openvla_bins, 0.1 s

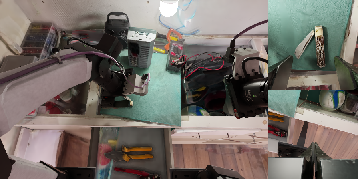R 255 50 409, -9 9 99, 97 -24 11, 0. L -58 25 559, 43 41 80, -12 91 -40, 83. Camera 568, 0 -41 -91

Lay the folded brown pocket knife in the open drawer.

128 128 128 128 128 128 0 128 128 129 127 128 128 246
